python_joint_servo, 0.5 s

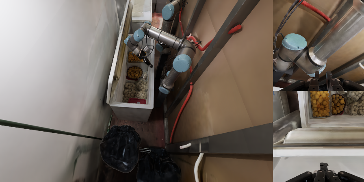R joints 50 -91 58 -78 -75 -36, 519 -471 1219, 41 -1 -91, 3 100 0, 1. L joints 64 -94 90 -31 -88 -42, 240 336 1012, -71 40 -58, 0 83 56, 17. Camera 330 1027 1851, 3 -45 -89, -100 -7 0
right.servo_j([0.870, -1.581, 1.021, -1.356, -1.312, -0.628])
right.gripper.move(0.001)
left.servo_j([1.115, -1.647, 1.575, -0.544, -1.534, -0.728])
left.gripper.move(0.017)

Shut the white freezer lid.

right.servo_j([0.872, -1.580, 1.015, -1.354, -1.297, -0.630])
right.gripper.move(0.000)
left.servo_j([1.196, -1.620, 1.461, -0.335, -1.554, -0.732])
